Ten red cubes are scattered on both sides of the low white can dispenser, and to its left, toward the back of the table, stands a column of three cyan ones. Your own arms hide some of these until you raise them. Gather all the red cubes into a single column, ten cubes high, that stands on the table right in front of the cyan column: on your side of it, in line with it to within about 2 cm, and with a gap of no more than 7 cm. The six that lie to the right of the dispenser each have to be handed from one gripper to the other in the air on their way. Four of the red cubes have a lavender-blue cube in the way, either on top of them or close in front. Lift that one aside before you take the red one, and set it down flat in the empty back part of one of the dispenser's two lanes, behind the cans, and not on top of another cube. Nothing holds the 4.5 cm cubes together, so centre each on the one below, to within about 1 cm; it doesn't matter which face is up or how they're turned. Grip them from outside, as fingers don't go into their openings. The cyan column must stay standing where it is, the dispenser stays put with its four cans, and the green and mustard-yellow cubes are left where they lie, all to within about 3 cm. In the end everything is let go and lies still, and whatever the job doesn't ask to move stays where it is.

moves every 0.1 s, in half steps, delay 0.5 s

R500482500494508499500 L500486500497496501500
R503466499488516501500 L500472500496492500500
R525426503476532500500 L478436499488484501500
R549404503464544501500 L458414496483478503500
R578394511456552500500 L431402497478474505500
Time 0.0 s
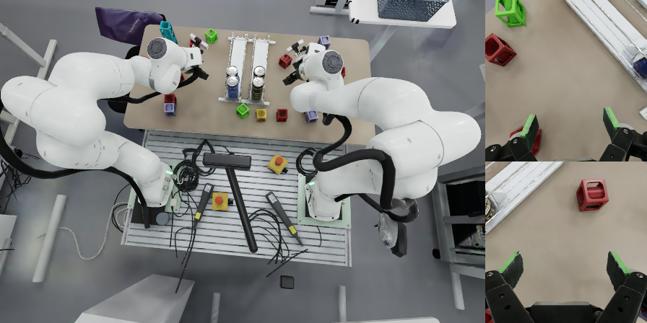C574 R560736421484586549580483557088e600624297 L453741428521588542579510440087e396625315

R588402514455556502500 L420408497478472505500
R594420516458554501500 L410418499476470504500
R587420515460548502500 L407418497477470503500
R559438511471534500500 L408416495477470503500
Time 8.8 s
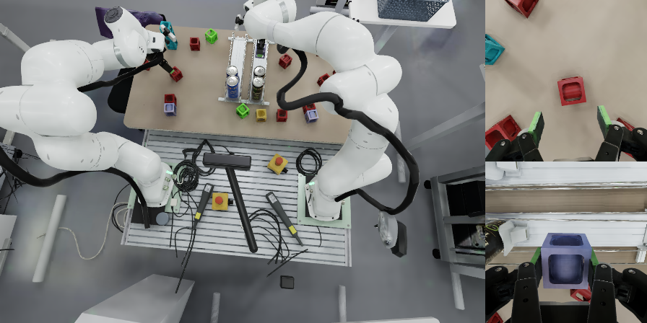C574 R522733448500600499510501599045e581642346 L416740432520596518566500425074e389626316

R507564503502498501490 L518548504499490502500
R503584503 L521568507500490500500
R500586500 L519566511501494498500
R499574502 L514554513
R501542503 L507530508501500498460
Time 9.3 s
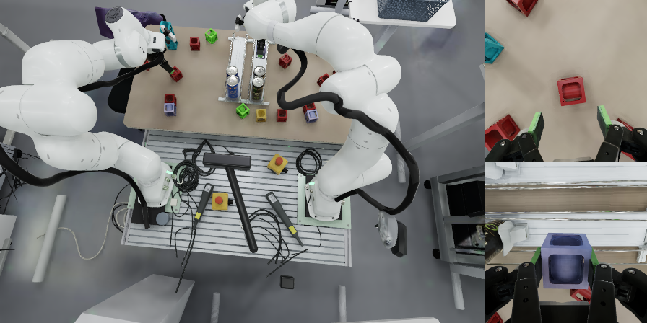C574 R523735448500600499510501599045e581642347 L417742432519597517567500426074e390626318

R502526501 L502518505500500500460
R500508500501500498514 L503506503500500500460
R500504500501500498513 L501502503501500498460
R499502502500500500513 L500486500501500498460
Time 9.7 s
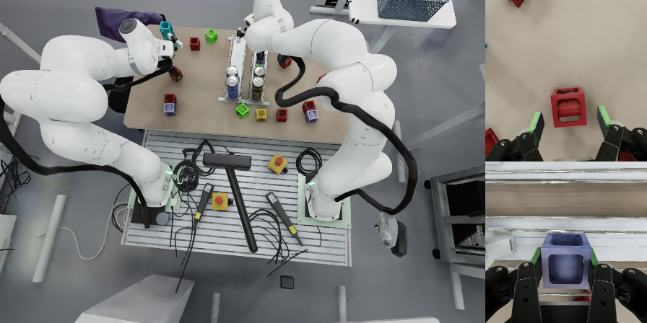C574 R524751448500600499509501600045e580645350 L420754433517597517571500430074e395626326

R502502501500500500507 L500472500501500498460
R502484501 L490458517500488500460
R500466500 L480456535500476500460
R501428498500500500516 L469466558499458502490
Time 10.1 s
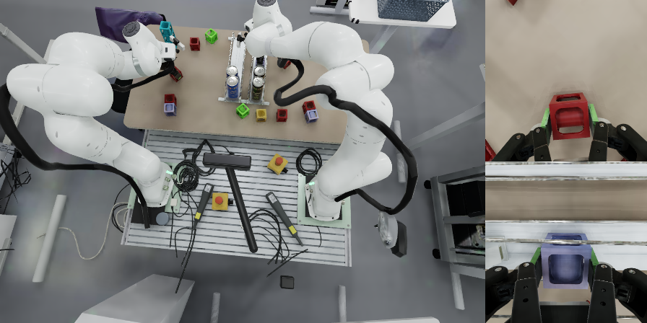C574 R523756448500600499509501600048e580647352 L421757434517597517571500430048e396627330

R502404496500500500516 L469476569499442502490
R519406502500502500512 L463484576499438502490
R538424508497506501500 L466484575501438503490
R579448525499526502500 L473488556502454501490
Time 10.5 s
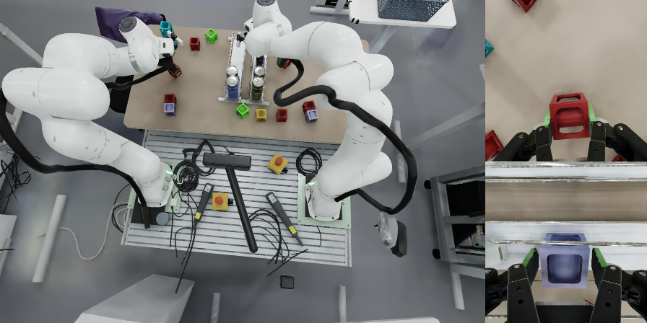C574 R523755449500600500509500600058e580646351 L420751437517597519576499435045e395627328

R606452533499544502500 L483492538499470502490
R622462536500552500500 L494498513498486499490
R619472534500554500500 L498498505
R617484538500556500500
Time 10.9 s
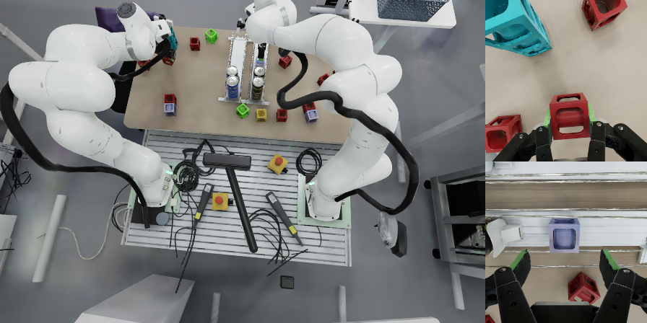C574 R526736449501600500511500599074e582642346 L413746451508597524596499471045e397628333

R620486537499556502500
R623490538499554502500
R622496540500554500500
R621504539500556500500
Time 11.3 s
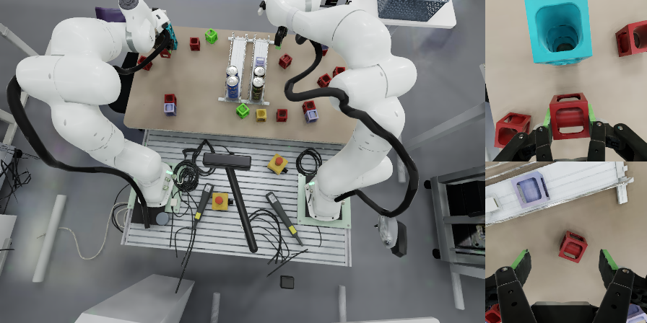C574 R548727457500600500542500591073e588639345 L409745458502597525599500490045e399629338

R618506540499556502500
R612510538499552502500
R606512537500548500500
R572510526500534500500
